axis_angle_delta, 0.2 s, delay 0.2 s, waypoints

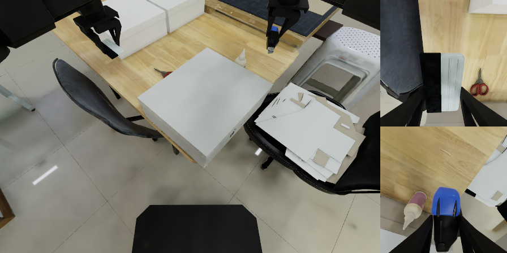R 738 -238 158, -1 0 -100, -25 -97 0, 35. L 700 278 141, -2 -2 -100, 72 -70 0, 47. Base. Camera 218 26 473, 50 0 -87, 0 -100 -1

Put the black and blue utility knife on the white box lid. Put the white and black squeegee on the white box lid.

right position: -1.0 0.5 0.0; rotation: 0.01 1.00 -0.06 0.8; gripper: 2.1
left position: -1.0 -2.0 0.0; rotation: -0.92 0.23 0.31 0.4; gripper: 3.4
base: 0.0 0.0 0.1
